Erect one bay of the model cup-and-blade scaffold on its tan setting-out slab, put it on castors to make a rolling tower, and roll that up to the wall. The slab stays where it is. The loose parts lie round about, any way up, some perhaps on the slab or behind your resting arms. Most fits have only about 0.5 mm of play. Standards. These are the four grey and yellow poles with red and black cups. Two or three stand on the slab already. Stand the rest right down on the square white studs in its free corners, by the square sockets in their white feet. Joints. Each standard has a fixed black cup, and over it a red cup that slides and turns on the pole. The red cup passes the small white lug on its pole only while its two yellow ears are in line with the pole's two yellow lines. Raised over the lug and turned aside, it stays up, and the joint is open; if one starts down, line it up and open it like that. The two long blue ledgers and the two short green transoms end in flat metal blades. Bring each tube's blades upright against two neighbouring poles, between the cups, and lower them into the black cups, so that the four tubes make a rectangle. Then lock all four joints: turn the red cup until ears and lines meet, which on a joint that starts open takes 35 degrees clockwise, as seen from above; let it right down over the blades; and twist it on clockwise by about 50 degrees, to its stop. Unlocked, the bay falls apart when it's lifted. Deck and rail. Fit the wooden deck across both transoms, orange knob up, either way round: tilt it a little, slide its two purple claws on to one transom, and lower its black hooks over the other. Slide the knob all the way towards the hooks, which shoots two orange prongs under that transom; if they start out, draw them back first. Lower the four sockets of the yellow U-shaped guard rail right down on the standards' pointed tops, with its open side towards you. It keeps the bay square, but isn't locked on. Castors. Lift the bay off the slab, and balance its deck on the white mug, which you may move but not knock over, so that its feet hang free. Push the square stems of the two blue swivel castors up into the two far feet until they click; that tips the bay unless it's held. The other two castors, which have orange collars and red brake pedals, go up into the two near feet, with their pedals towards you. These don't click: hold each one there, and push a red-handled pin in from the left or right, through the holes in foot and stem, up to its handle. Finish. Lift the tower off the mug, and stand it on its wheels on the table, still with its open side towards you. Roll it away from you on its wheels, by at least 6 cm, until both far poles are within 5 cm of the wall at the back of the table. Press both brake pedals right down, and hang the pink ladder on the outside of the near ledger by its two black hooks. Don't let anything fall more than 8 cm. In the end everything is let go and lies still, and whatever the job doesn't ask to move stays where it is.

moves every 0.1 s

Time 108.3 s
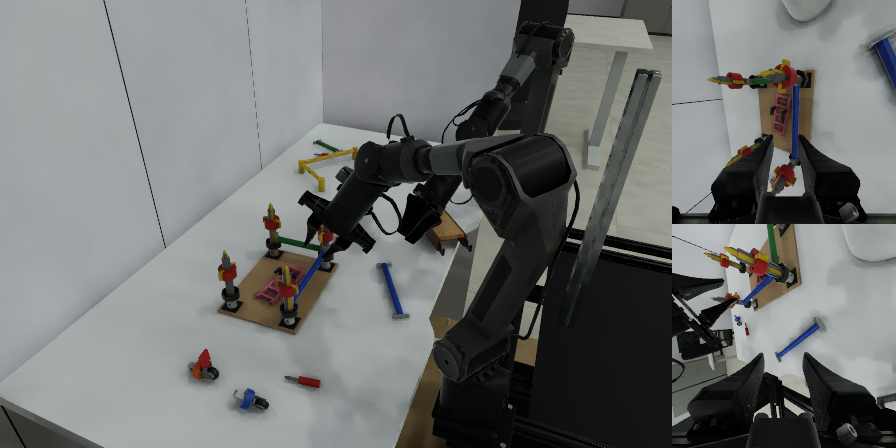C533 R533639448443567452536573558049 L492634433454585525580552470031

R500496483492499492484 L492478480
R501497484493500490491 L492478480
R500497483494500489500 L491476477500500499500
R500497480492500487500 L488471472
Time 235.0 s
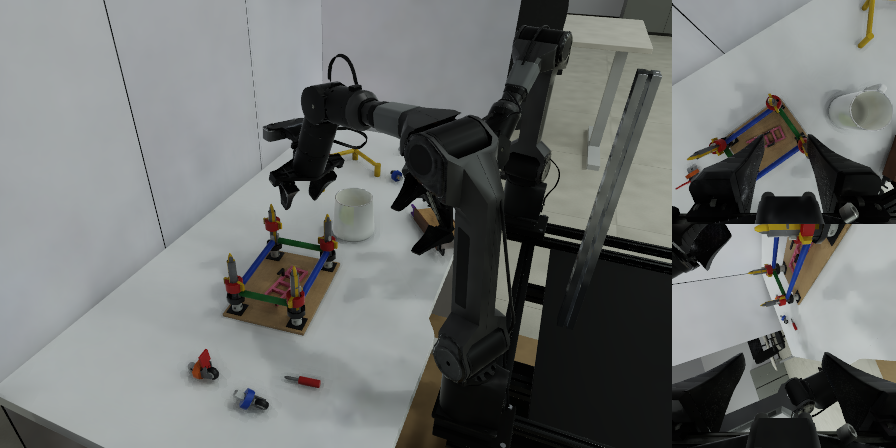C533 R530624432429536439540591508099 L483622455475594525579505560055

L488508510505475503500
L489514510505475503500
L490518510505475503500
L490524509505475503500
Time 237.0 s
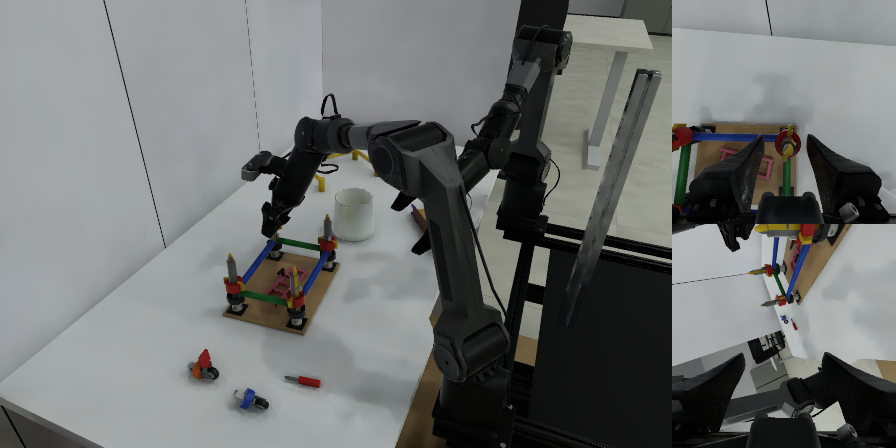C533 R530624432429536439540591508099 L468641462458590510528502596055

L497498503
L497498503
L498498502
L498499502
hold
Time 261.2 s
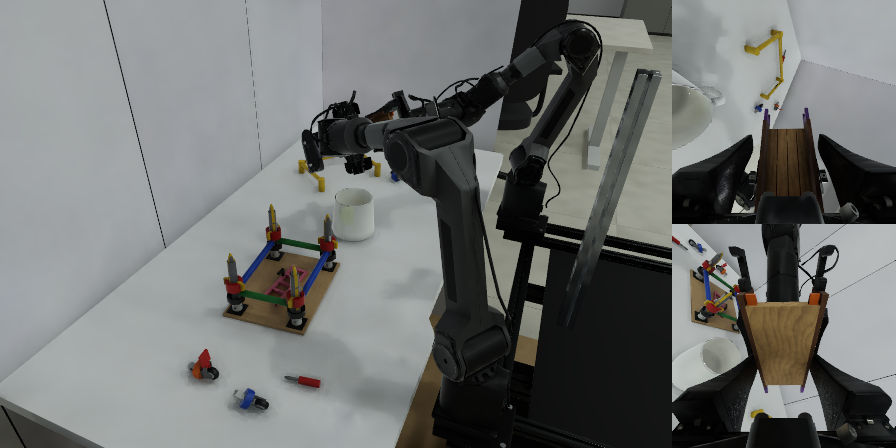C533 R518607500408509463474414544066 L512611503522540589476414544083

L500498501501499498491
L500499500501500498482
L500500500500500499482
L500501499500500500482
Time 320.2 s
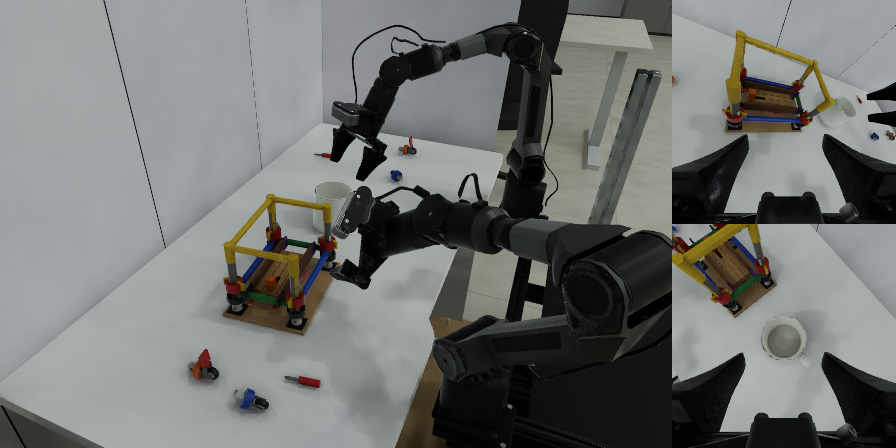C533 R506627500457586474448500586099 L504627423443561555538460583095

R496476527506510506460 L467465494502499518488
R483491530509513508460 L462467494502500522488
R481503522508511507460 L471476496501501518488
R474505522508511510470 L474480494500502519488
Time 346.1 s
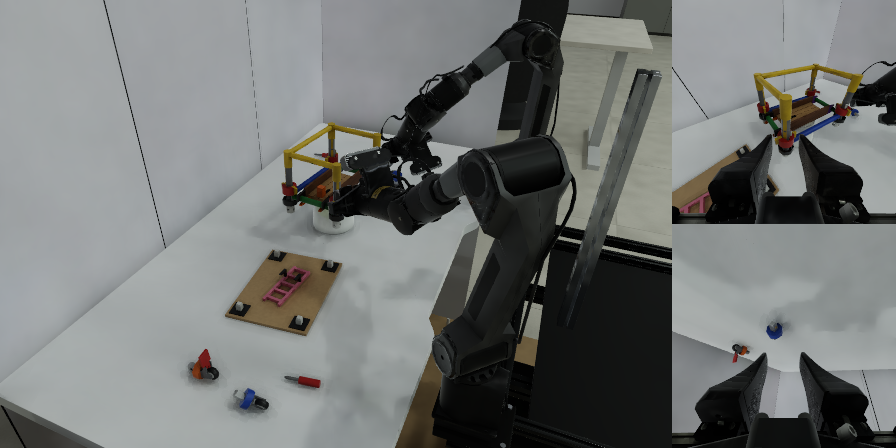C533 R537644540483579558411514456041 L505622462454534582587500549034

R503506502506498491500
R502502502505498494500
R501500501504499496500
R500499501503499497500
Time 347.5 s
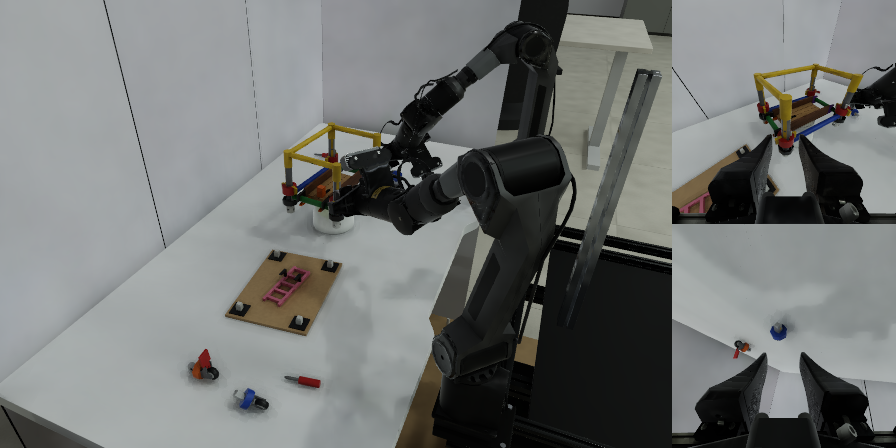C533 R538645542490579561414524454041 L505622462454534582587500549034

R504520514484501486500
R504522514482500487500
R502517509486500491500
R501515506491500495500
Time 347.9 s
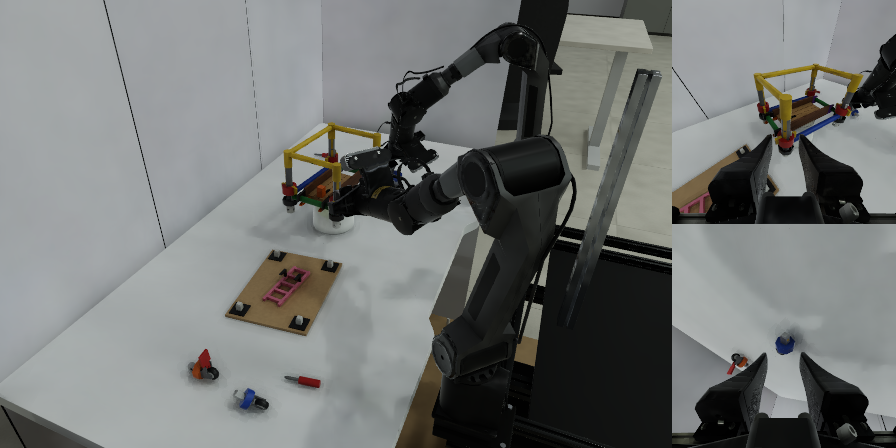C533 R539651546503588548418529451041 L505622462454534582587500549034

R500514505494500498500
R500514505495501499500
R499510504496501500500
R499509503497501501500
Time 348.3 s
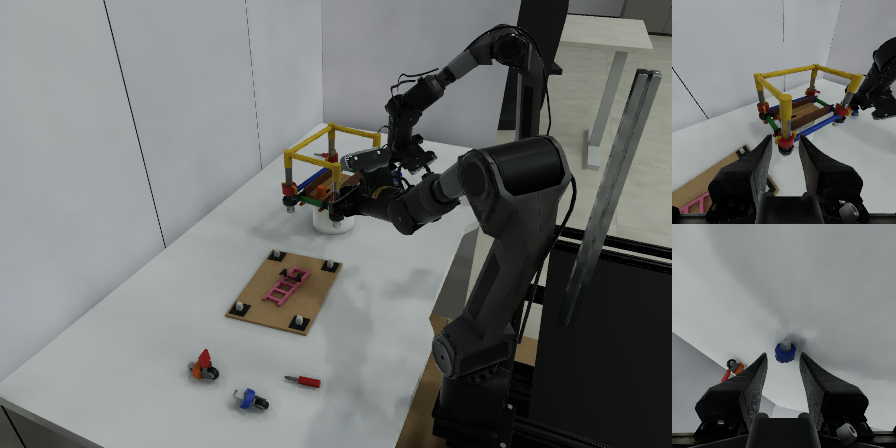C533 R540655548505589545419530449041 L505622462454534582587500549034

R499508503
R499509504
R500510504
R502511504
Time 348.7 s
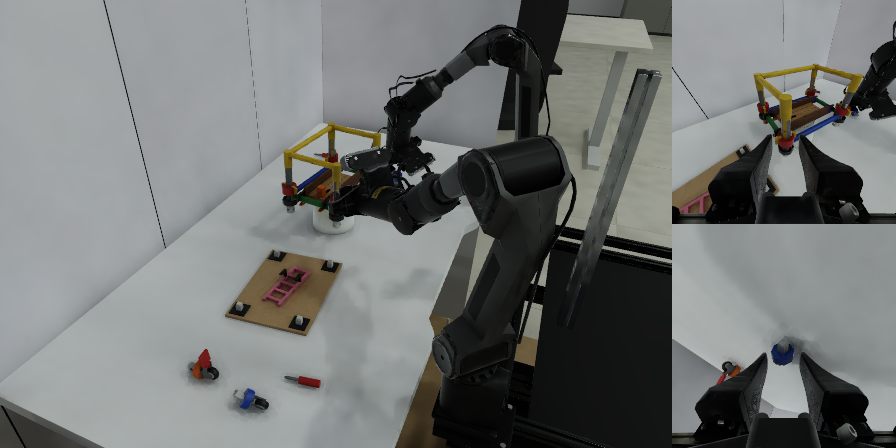C533 R539656548504590544419529449041 L505622462454534582587500549034

R503509503
R503506502
R502504501
R502503501
R502503501499502501492
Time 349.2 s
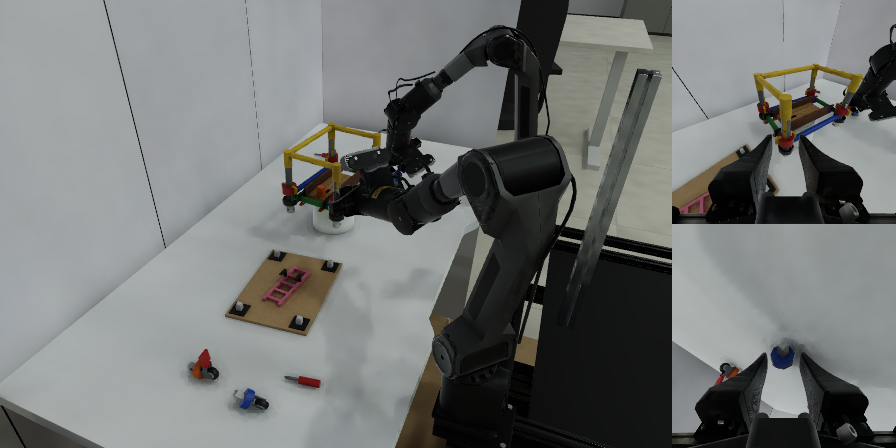C533 R539658549504590543419529448039 L505622462454534582587500549034

R502503501499502501492
R502503501500502500485
R502502500500501500485
R501501500500501500485
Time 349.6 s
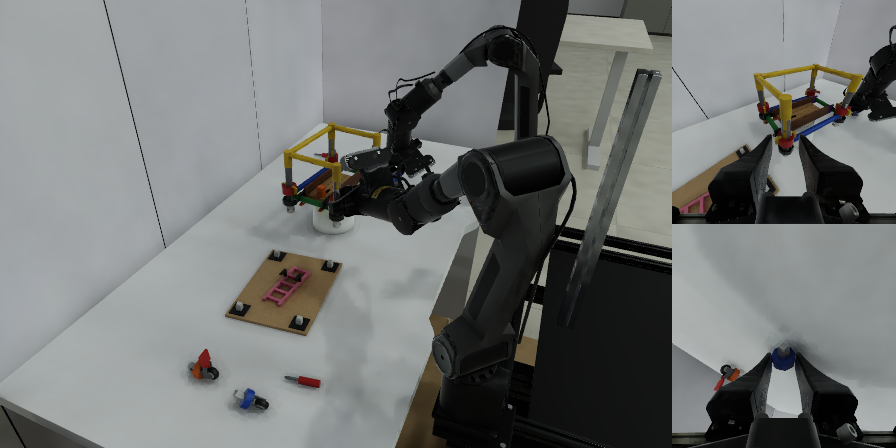C533 R539658549504590543418528450029 L505622462454534582587500549034

R501501500500500500492
R501501500500500500492
R501501500500500500492
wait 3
R501498500499502505490
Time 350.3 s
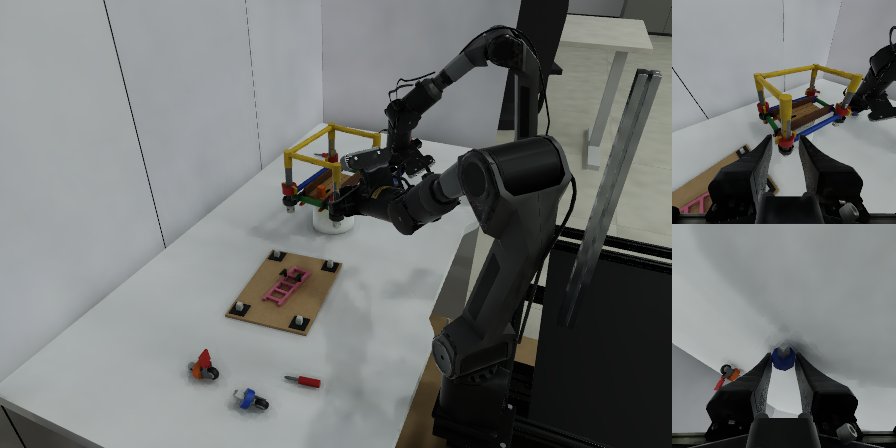C533 R539658549504590543418527450029 L505622462454534582587500549034

R501496500498504511490
R500496500498506516490
R500496500498508519490
R498496500498509521490
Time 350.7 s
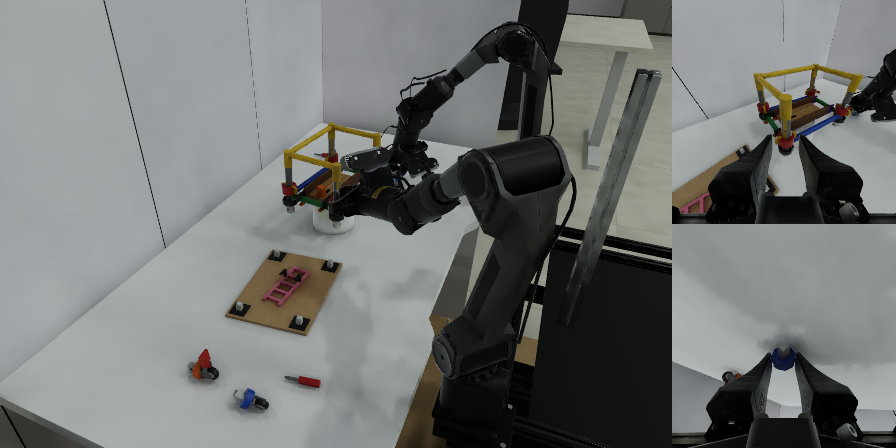C533 R540658550491590542412512455029 L505622462454534582587500549034

R497495500497509522490
R497496500497508522490
R497495500498508522490
R496495500498508523490
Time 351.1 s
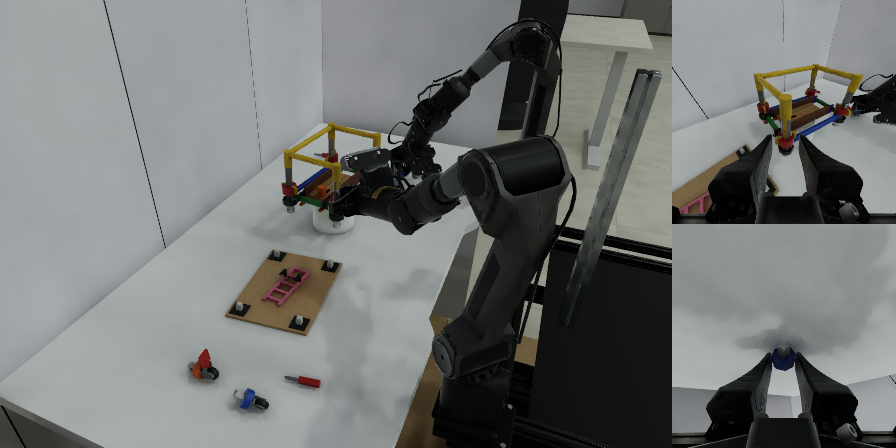C533 R541658550475588541407491464029 L505622462454534582587500549034

R495496500498508523490
R494498500498507520490
R494500500498506518490
R494499500498503511490
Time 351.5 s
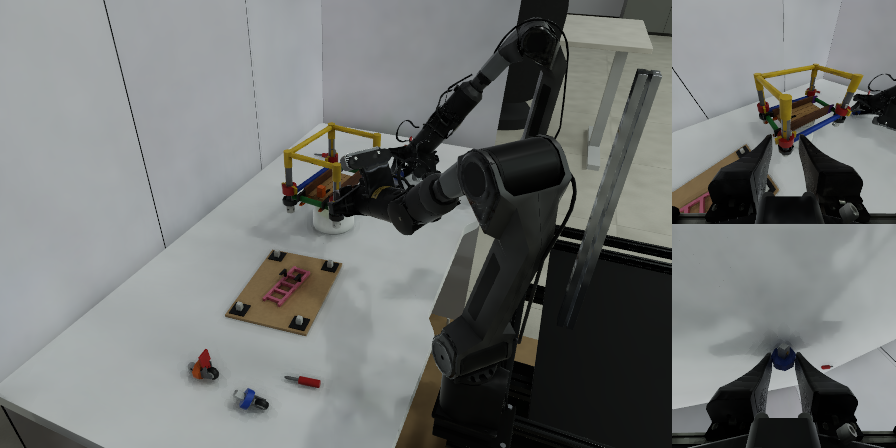C533 R540658550462582543408473471029 L505622462454534582587500549034

R496499499498501506490
R497498498499500503514
R497498498499500502511
R497498498499500501506
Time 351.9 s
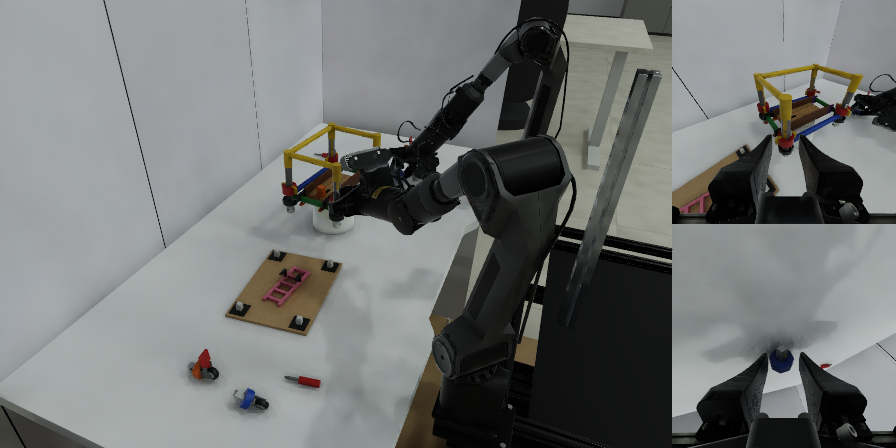C533 R540658550459581542409468472039 L505622462454534582587500549034

R496497499
R501487494501500500500
R505478488502501499500
R505476486505502494509
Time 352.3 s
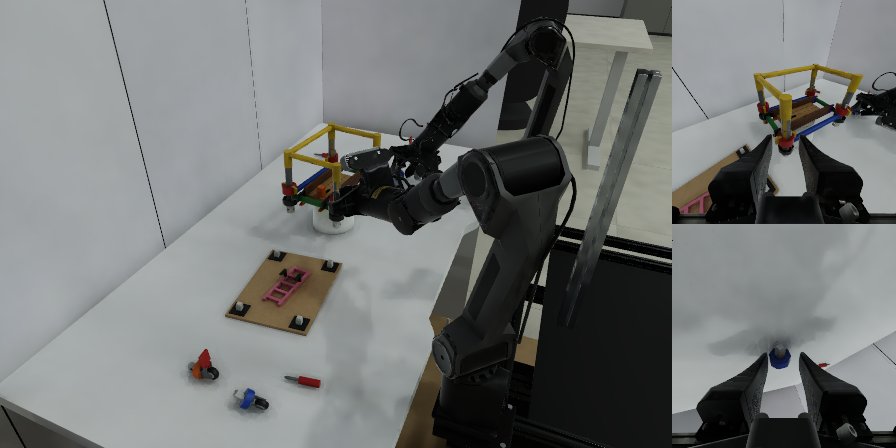C533 R541655547460581542409469473041 L505622462454534582587500549034

R503478488508505489509
R501482490511506485505
R500484491512507484500
R501487491511507483500
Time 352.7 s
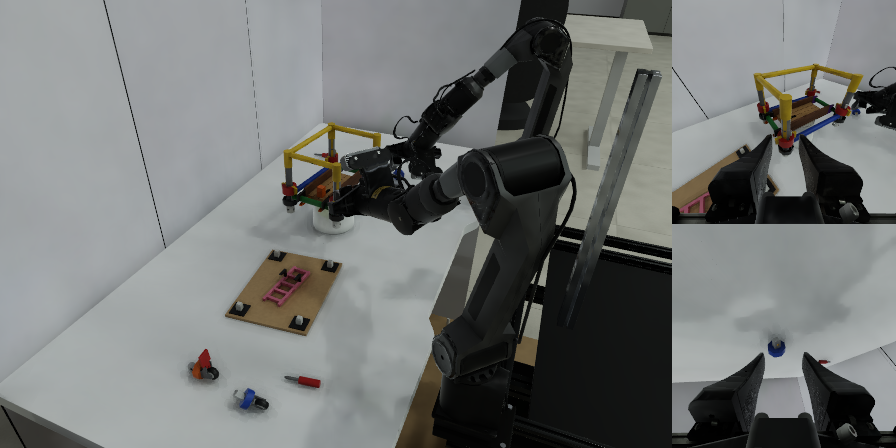C533 R541650543474581552404486476047 L505622462454534582587500549034

R501488491511507483500
R501491494508505488500
R502494497505503493500
R501496500502501497500
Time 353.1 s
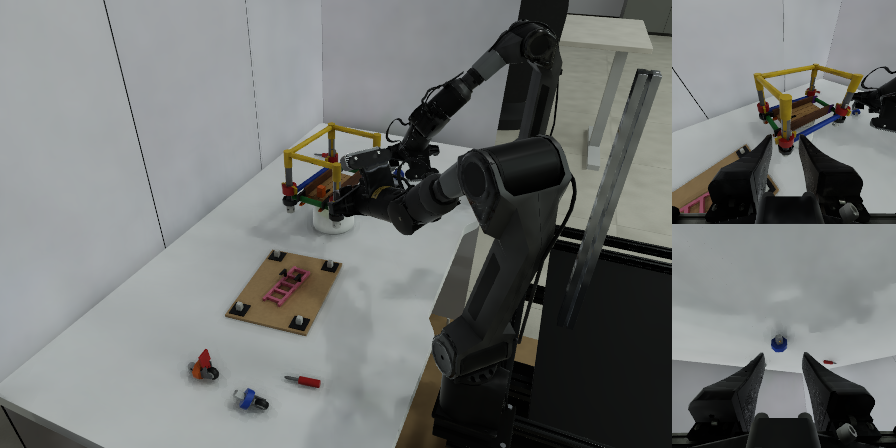C533 R541648541487579559402498480047 L505622462454534582587500549034

R500496500
R499496500
R499496500
R500497500
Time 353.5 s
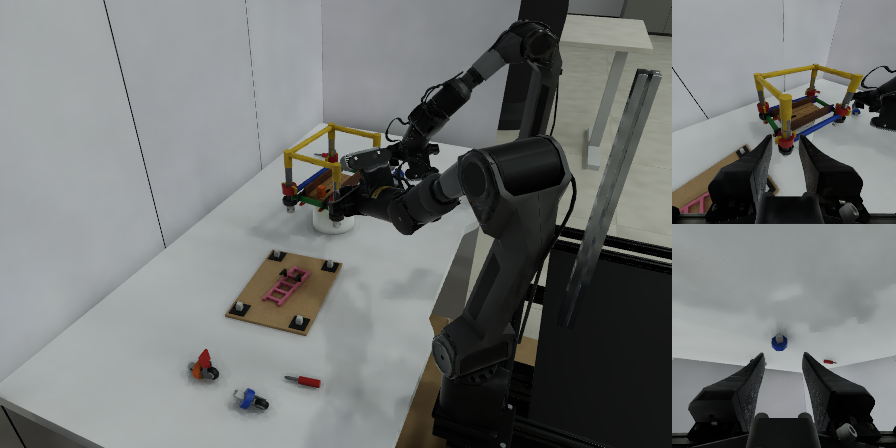C533 R541648541487579560402499480048 L505622462454534582587500549034

hold
hold
hold
hold
R500511511501501500500
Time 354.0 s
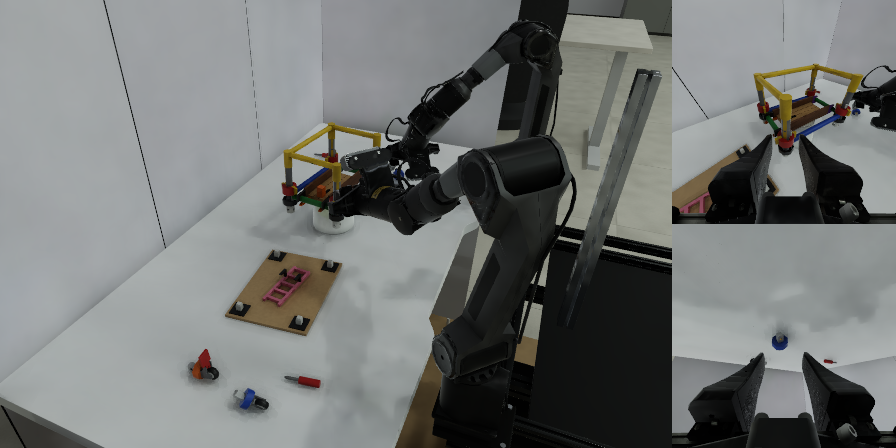C533 R541648541488579560402500480048 L505622462454534582587500549034

R500521522501502500500
R500520519
R501520518
R500520518500501502500
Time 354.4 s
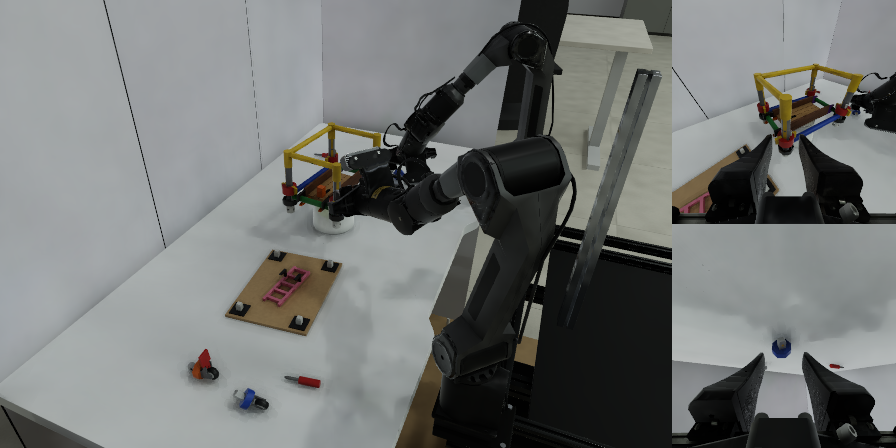C533 R541653547489578561402501481048 L505622462454534582587500549034

R500521518
R499520516
R499513510
R500508505
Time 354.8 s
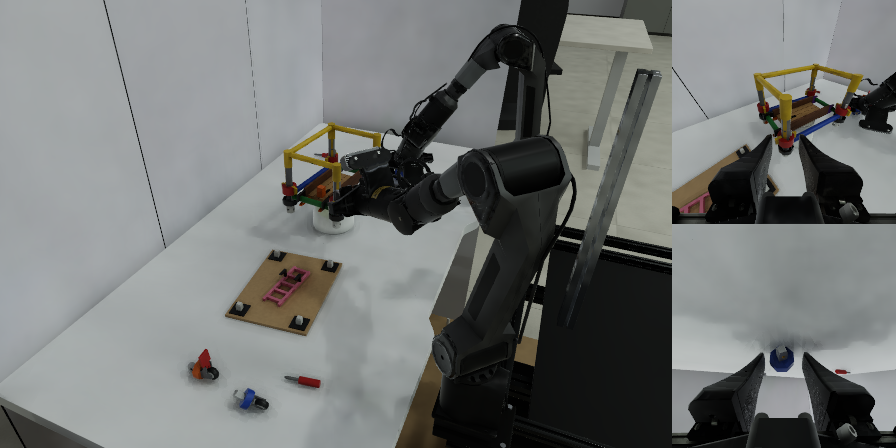C533 R540658551489578561402500482048 L505622462454534582587500549034

R502504502
R502504501
R503503501500500500491
R503503501500500500491
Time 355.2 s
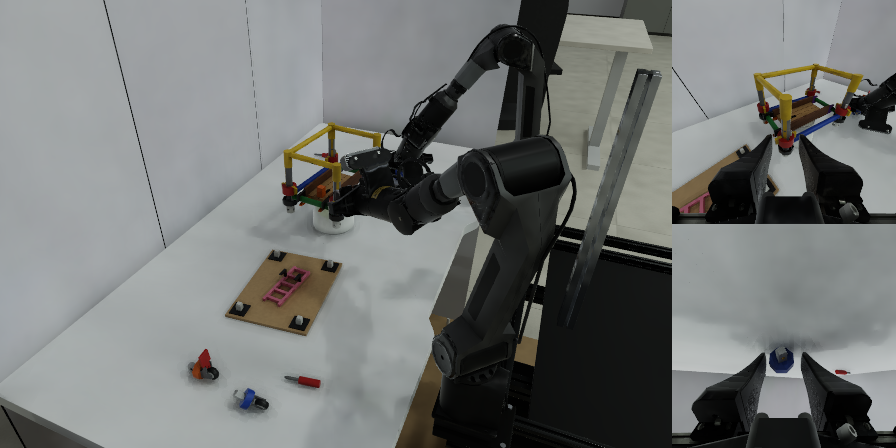C533 R540658551488578561402500482044 L505622462454534582587500549034

R502503501500500500482
R501502501500500500482
R500501501500500500482
R501501500500500500483
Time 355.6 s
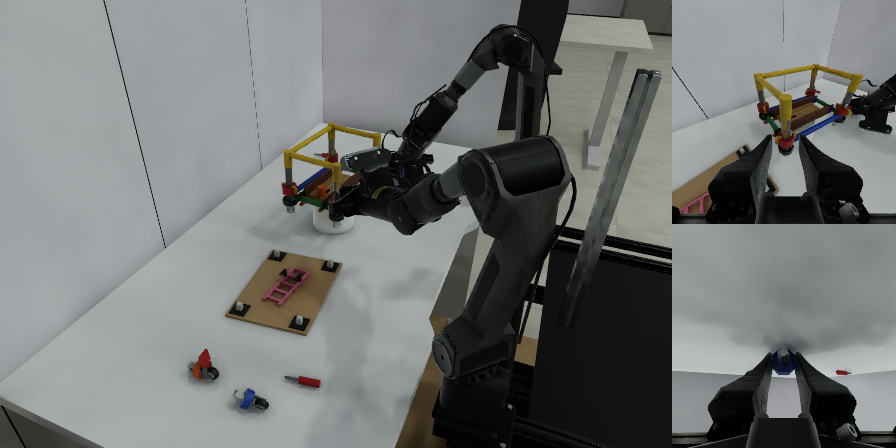C533 R541659552488578561402500481027 L505622462454534582587500549034

R501501500500500500491
R501500500500500500491
R501490498499500500491
R501479496
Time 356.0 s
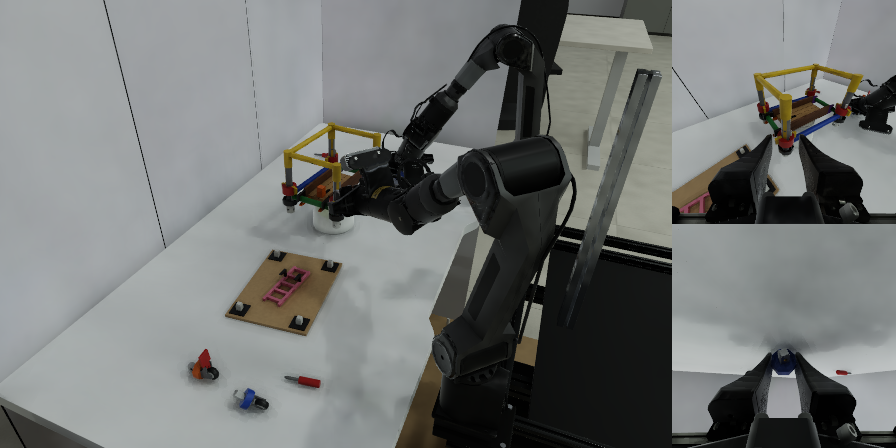C533 R541658552488578561402500481027 L505622462454534582587500549034

R501469495
R500463495
R499472496
R499483497
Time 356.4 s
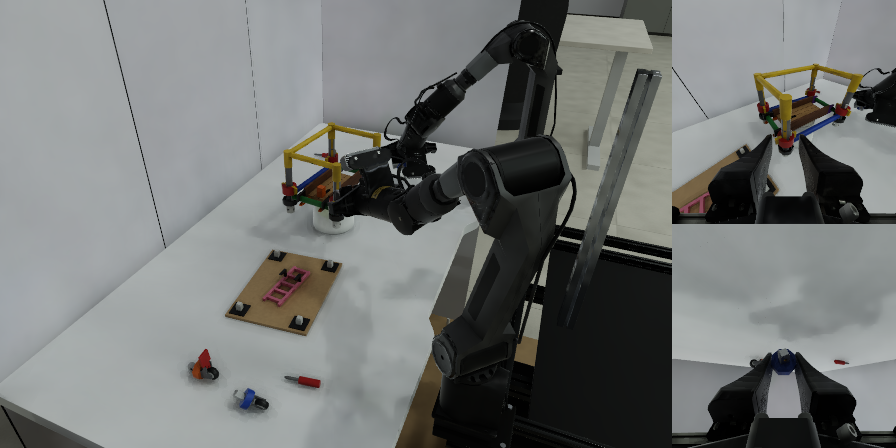C533 R542651551489579560402500482027 L505622462454534582587500549034

R498490498
R497492498
R497492499
R497492499
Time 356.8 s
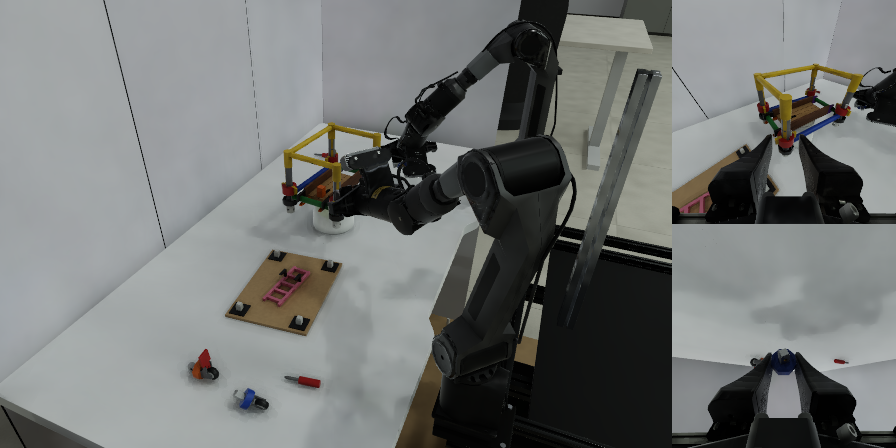C533 R542650550489579561402500482027 L505622462454534582587500549034

R497493499
R498496499
R499498499
hold
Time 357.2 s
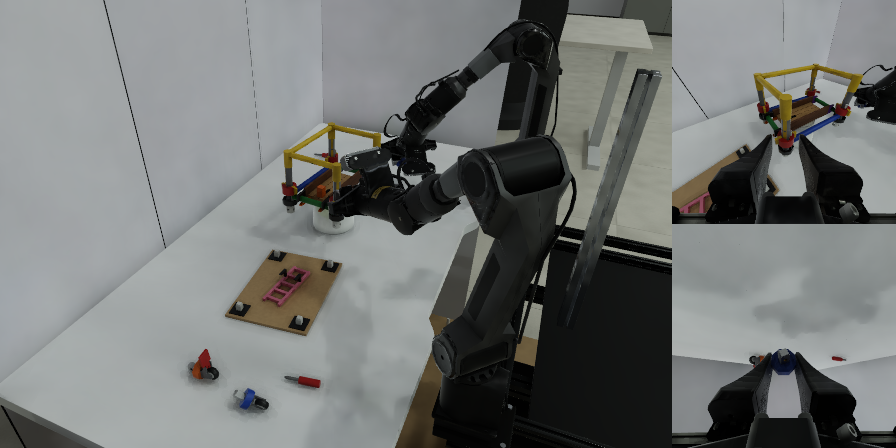C533 R541649550488578561402499482027 L505622462454534582587500549034

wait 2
R491491502498501505490 L503488502497503508500
R482483503497503511490 L505476505495506515500
R472487503494504517490 L506468508493508520500
R467496504492505521490 L505463509493508522500
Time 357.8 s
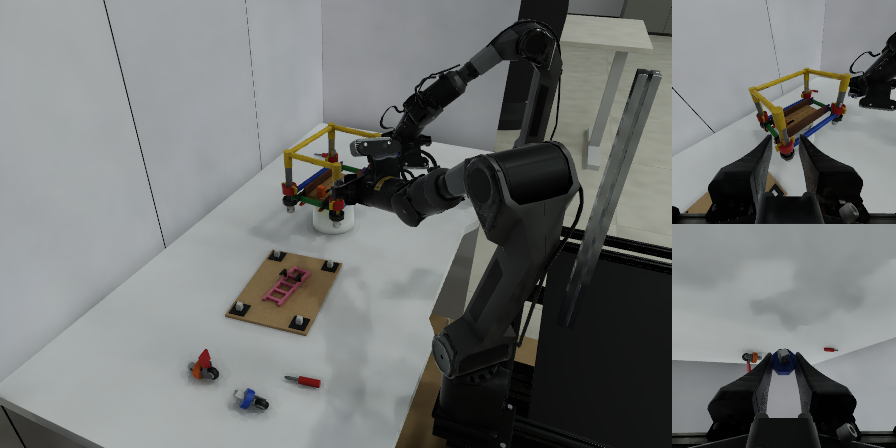C533 R536644551481579559402488485028 L507616463455532583589517542034

R464502503489505523490 L505468509493508523500
R462505502488505524490 L505472509492508523500
R462506501488504523490 L505478510492508522500
R463506500487504522490 L506481510493508522500
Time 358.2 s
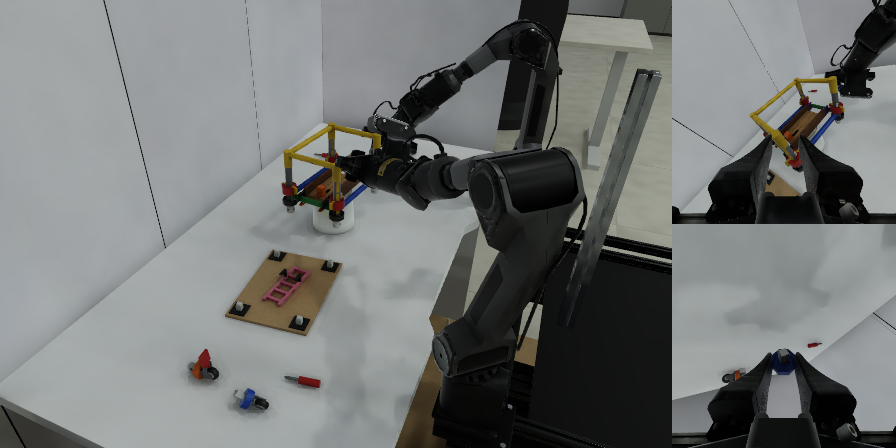C533 R526645551466578552407465493028 L508609466455529585586541531034

R464505499485503521490 L506485510493508522500
R465504498484503521490 L506488510493508522500
R467504496482503520490 L505489510493508523500
R468504494481503519490 L504491510494508523500
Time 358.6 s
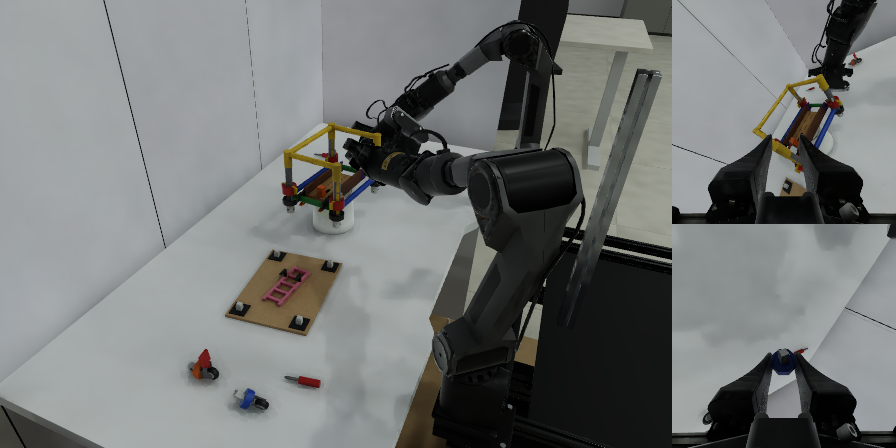C533 R514646551449576540419442505028 L511606468458526587574565516034

R470504493480503517490 L504494511494508523540
R472503492479502516490 L505496512493508524540
R475503492478502515490 L505500513493508524540
R477503491476502515490 L505502513493508524531
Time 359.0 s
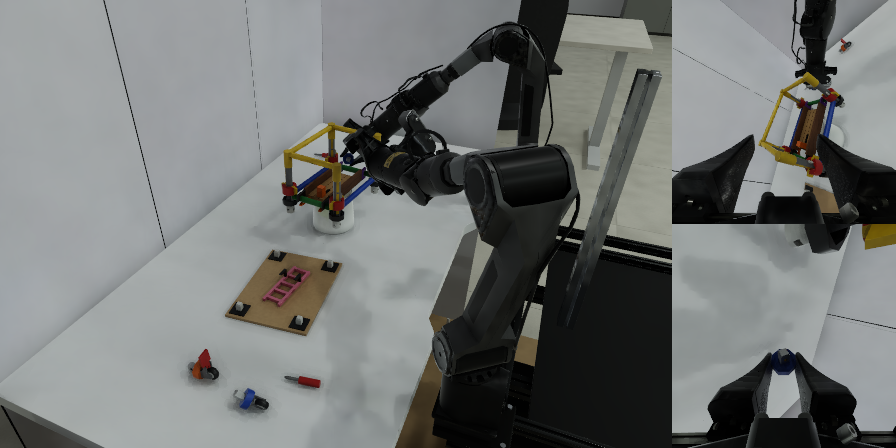C533 R506646549438574528428433518028 L512606470460524588559580505081

R479502490475503514490 L505506513493508524518
R481501489474502512490 L505511512493509524506
R484500488473501510490 L505522511492509524500
R487501486473499508490 L506532511492509524500
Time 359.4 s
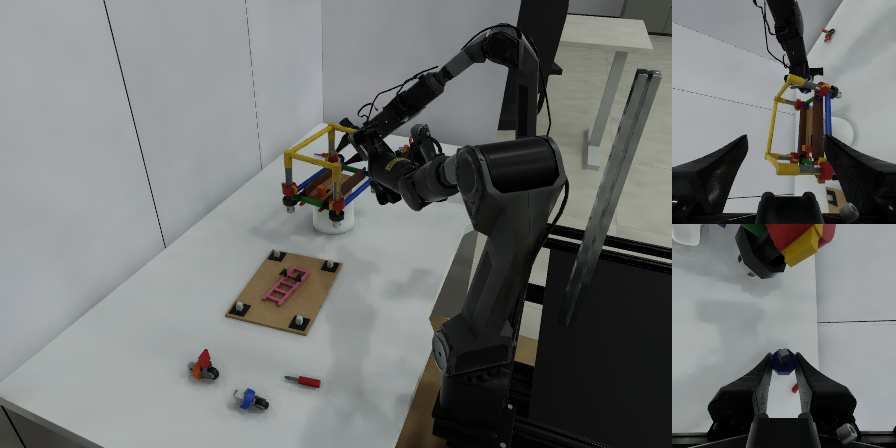C533 R500646546428569512439430538028 L514609474463522590537593493098

R491502486475499506490 L504539509493507522500
R493502488477500505490 L503542508494506519500
R495502489479500504490 L503541507495506516500
R497502490480499503490 L504541508496506516500
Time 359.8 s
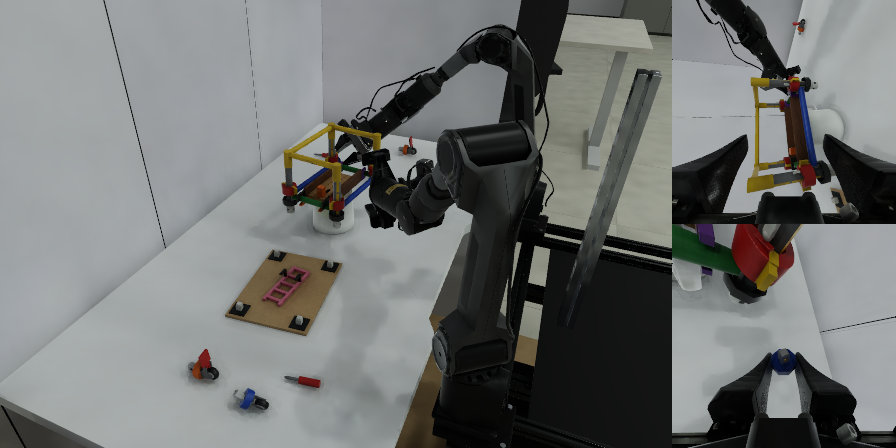C533 R498646542424565496444437554028 L515623476466522591515597482098

R498501490480499502490 L504541508496506516500
R499501490480499501490 L503541507496506516500
R500500489478499501490 L502527504497504511500
R502500487475499500490 L501513502499502506500
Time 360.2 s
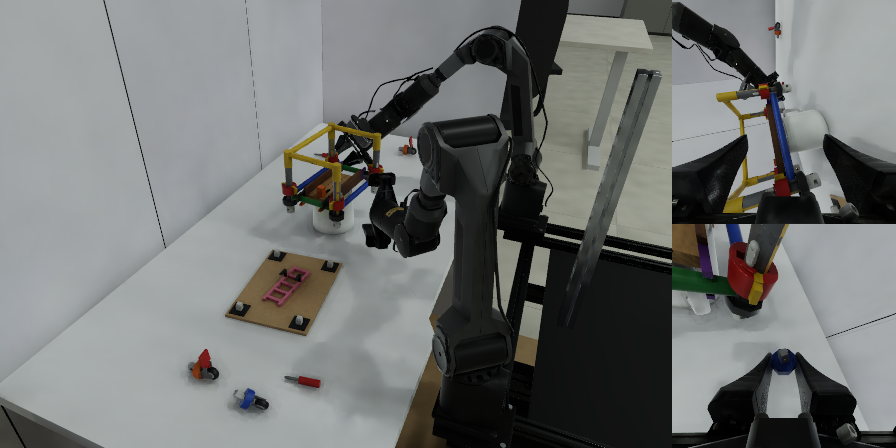C533 R497645539422561482445449566028 L517636478468522592497597476098

R504499486472498499490 L500504501
R506499486472497498490 L500502501
R508498486472497497490 L500503500
R510497486472497496490 L500503500
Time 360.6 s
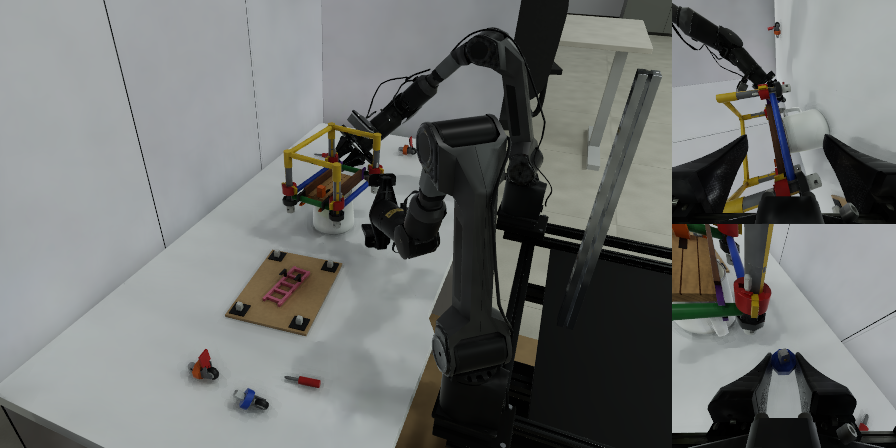C533 R498645536423555467444467576028 L517636478468521592496597476098

R513498487472497495490 L500502500
R514498487472496494490
R510514487478496495490
R506528488484497496490
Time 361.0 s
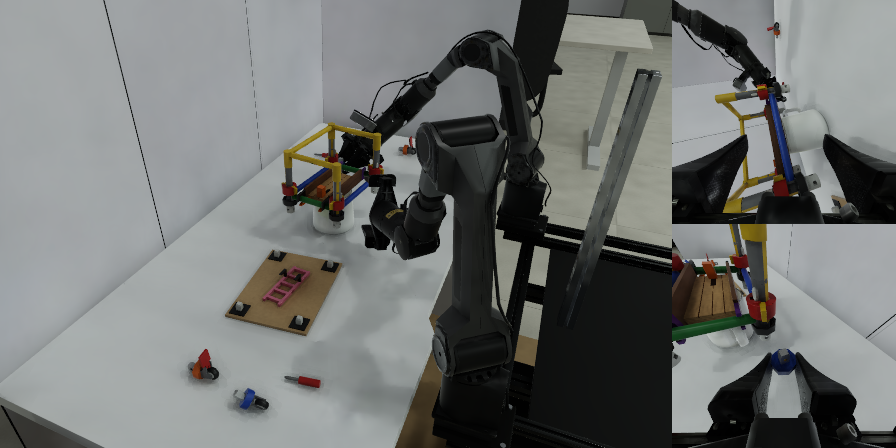C533 R501645532427548451441492580028 L517637478468521592496597476098

R503528491490498498490
R498521488493499499490
R495515483495500500490
R496510485496500500490
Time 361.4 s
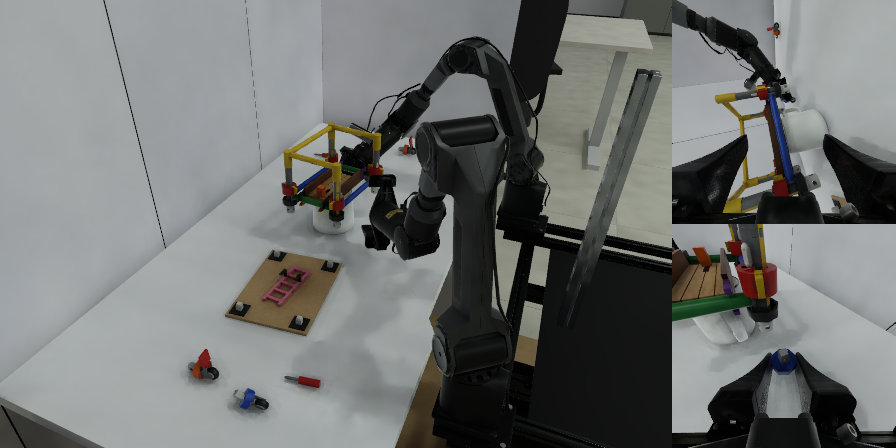C533 R500652530428546448440497580028 L517637478468521592496597476098

R499507489497499500490
R498505489497500499490
R496504485497500499490
R495503483497500499490
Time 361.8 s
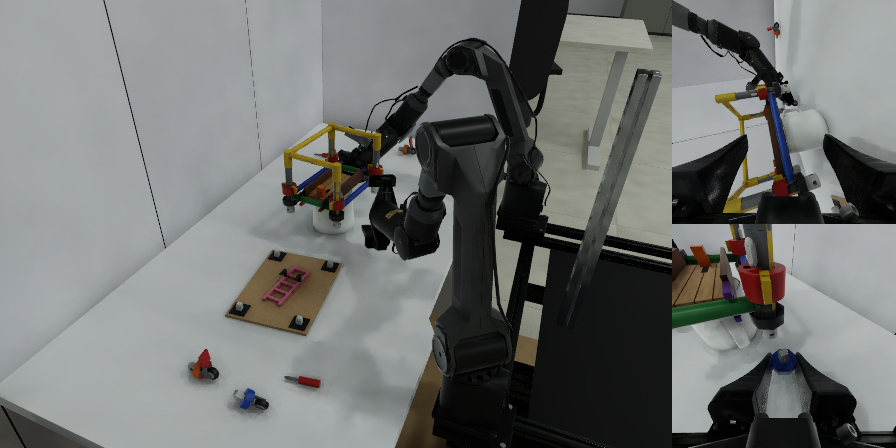C533 R498653527428546448440497580028 L517637478468521592496597476098

R498503487497500499490
R499504489497500499490
R499504490
R498504490
